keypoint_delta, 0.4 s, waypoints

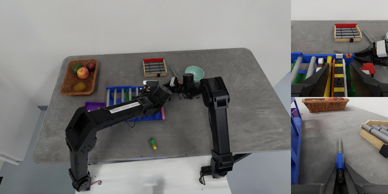R 84 856 656, -90 32 29, 30 0 95, 14. L 16 689 516, -6 50 87, 100 1 6, 35. Camera 865, -1 82 57, 100 1 0

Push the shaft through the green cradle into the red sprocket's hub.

R510450510504500513496500487 L499500500497501500506501501
